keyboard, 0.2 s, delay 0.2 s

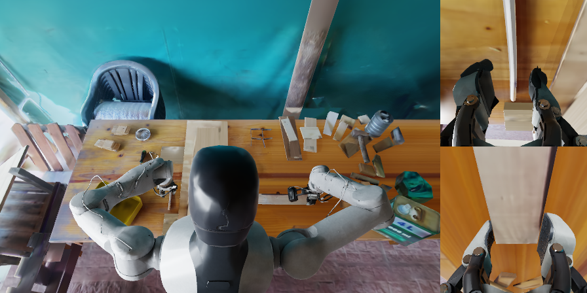R 473 1244 503, 3 100 0, 1 0 100, 55. L -246 1226 527, 0 100 0, 100 0 4, 38. Camera 1263, 1 83 55, 100 -1 0

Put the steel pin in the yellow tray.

R> a1 z20 L> f1
